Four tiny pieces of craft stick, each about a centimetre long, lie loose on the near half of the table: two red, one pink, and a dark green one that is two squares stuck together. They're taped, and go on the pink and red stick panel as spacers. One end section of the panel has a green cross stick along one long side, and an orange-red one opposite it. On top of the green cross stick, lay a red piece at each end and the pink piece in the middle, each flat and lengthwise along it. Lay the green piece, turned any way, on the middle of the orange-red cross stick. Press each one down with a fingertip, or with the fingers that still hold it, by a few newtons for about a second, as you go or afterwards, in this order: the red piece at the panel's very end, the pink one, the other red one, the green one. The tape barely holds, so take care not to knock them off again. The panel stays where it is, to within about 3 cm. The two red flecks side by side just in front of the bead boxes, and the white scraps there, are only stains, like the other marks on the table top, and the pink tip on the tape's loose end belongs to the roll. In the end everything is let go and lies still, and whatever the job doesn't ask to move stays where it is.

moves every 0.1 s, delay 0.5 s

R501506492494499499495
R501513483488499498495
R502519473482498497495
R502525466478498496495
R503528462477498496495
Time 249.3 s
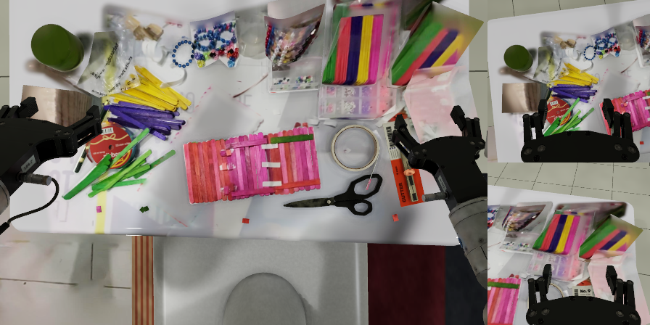C587 R560633270488558580599499516070e574561145 L445609270509582557599499486069e410561160

R502530460478497496495
R503531460478497496495
R503533458477498496495
R503531463477498496495
R502530466477497497495
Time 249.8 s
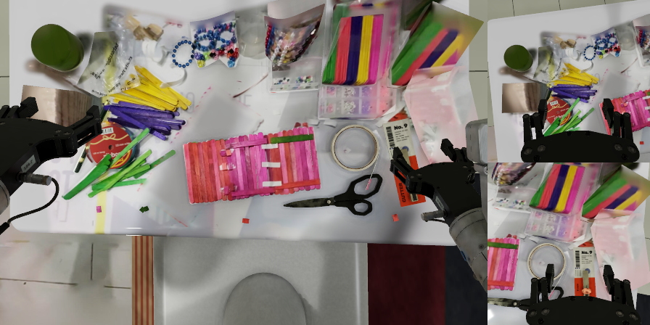C587 R562646255491583555598499518062e576561146 L445609270509582557599499486069e410561160

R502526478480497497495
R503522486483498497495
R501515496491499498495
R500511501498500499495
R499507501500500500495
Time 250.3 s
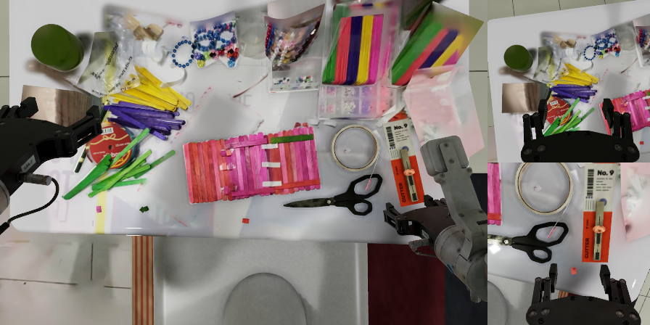C587 R564662233496599515597500523054e578564153 L445609270509582557599499486069e410561160

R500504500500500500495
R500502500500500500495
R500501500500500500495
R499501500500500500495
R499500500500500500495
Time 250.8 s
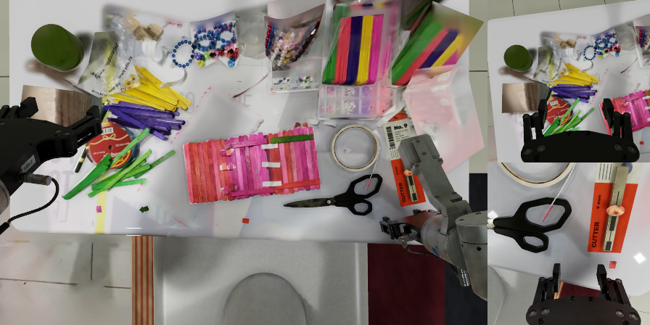C587 R565670229500600500597500524046e578567162 L445609270509582557599499486069e410561160

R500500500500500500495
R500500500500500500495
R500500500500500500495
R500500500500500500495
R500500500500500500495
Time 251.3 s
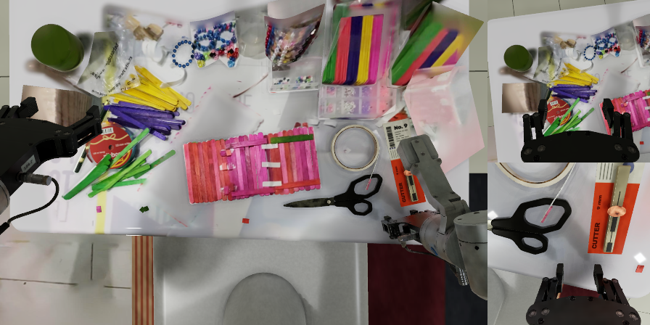C587 R564670229500600500597500524037e578567162 L445609270509582557599499486069e410561160

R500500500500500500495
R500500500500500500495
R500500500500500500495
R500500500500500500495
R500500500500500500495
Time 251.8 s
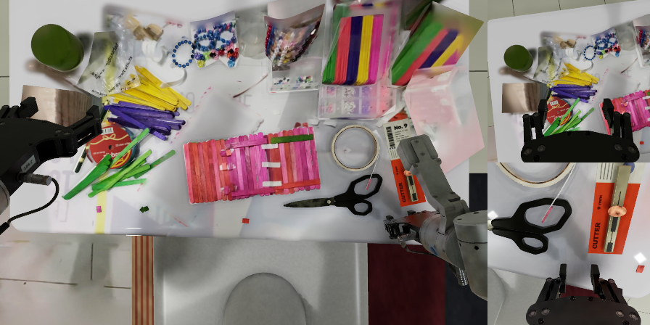C587 R564670229500600500597500524029e578567162 L445609270509582557599499486069e410561160

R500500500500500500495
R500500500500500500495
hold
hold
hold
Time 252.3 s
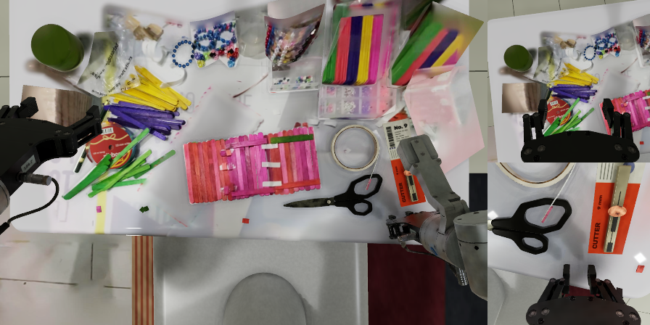C587 R564670229500600500597500524021e578567162 L445609270509582557599499486069e410561160

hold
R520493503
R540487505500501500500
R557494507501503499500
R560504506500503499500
